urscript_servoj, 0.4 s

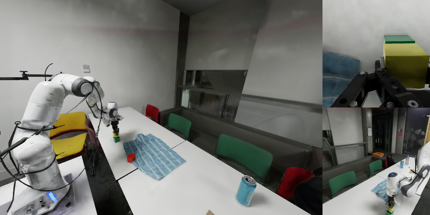R joints 12 25 22 -123 -17 146 47, 468 318 89, 0 0 -100, 0 100 0, 50. Camera 158 -706 708, 64 70 -31, 74 -67 3
servoj([0.2061, 0.4399, 0.3833, -2.1501, -0.2950, 2.5455, 0.8126])
rq_move(110)

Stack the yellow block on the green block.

servoj([0.2123, 0.4730, 0.3747, -2.1427, -0.3043, 2.5727, 0.8177])
rq_move(226)
